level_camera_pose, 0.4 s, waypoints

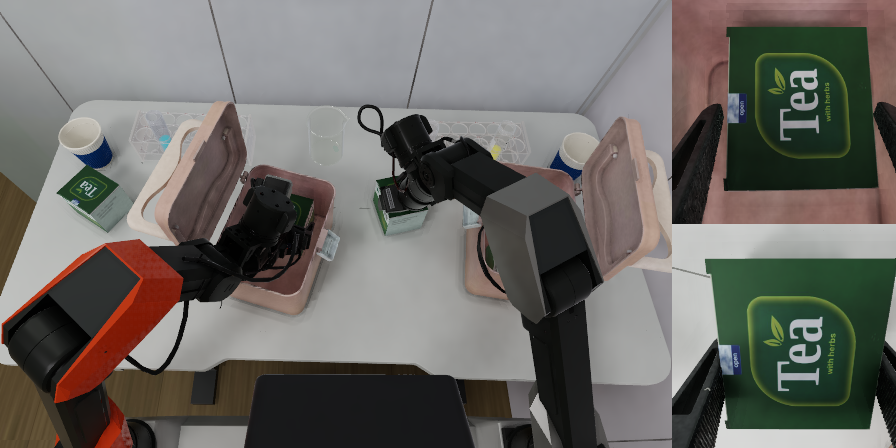R 138 720 412, -9 94 33, 97 0 26, 71. L -75 706 365, 22 64 74, 96 0 -28, 85. Camera 776, 2 89 46, 100 -2 0
R534680353491594533597500526071 L481677341522564574596500472085

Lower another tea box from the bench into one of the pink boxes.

R535680353491594533597500526067 L481677341521564574596500472088
